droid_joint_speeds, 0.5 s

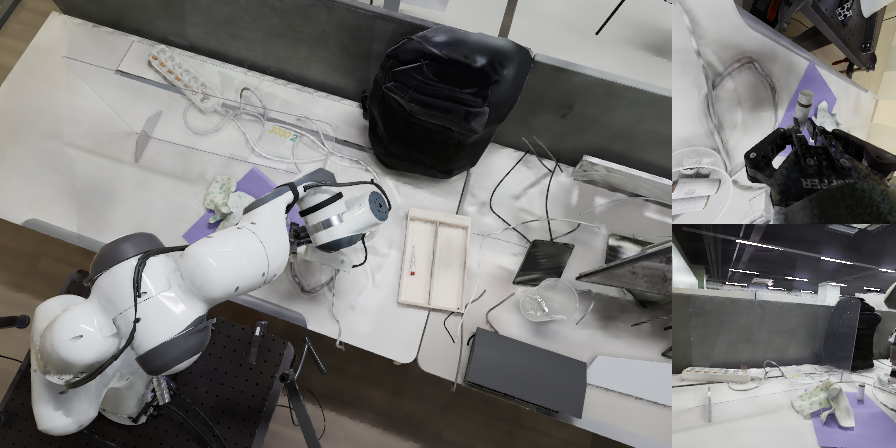R joints -58 37 18 -101 8 105 -55, 426 -283 119, -21 56 -80, -11 80 59, 21. Camera 172 -488 1243, 29 10 -95, 32 -95 0

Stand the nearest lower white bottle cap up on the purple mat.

[0.03, 0.06, -0.09, -0.02, 0.17, -0.20, 0.54, 1.00]
